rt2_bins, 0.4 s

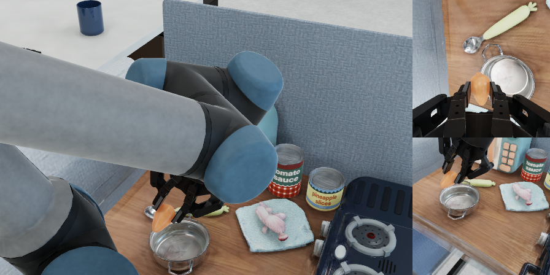R 271 60 92, -5 45 -89, 1 -89 -45, 28. Camera -264 -266 647, 75 36 -56, 44 -90 0

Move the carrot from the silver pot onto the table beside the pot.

0 129 165 128 89 136 54 254
